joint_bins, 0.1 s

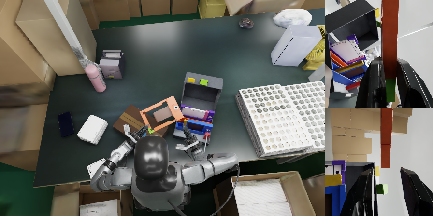R joints -33 -68 89 -30 -21 50 -73, 260 -140 176, 87 38 32, -35 3 93, 29. L joints -8 51 -26 -17 -113 11 -26, 274 49 177, 62 -74 26, -36 3 93, 14. Camera -131 -30 1120, 47 0 -88, -5 -100 -2

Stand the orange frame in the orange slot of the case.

128 128 128 128 128 129 128 95 128 128 128 128 128 128 128 0
